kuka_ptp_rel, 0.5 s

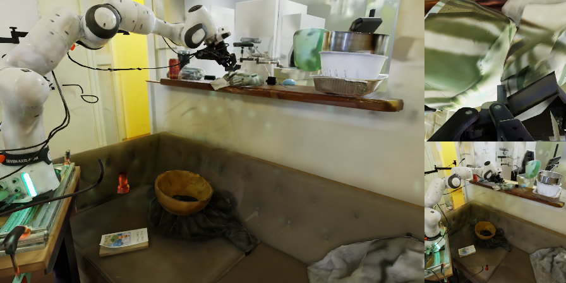R joints 38 44 -22 -62 24 145 -10, 831 377 704, 61 29 -74, -42 91 1, 41. Camera 312 -950 780, 29 91 -31, 95 -30 0

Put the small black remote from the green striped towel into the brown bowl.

PTP_REL {A1 2.05, A2 -5.73, A3 -2.24, A4 -2.18, A5 -1.24, A6 -3.66, A7 0.65}
GRIP(0.6)
